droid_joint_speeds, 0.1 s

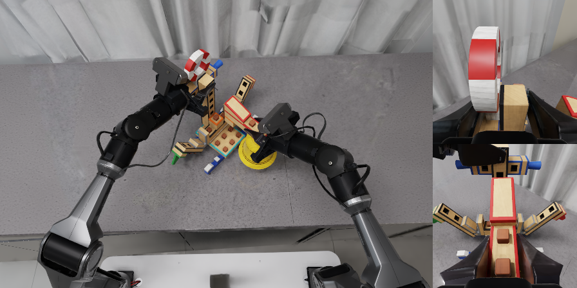R joints 15 75 -68 48 39 -57, 353 -96 215, 63 61 -47, 71 -70 5, 31. L joints -21 94 -91 -52 25 54, 460 27 269, 72 -65 -26, -67 -74 0, 48. Camera -6 -8 888, 42 1 -91, -2 -100 -2

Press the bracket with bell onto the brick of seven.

[0.05, 0.16, -0.08, 0.04, -0.05, -0.05, 1.00, 0.00, 0.00, 0.00, 0.00, 0.00, 0.00, 0.97]
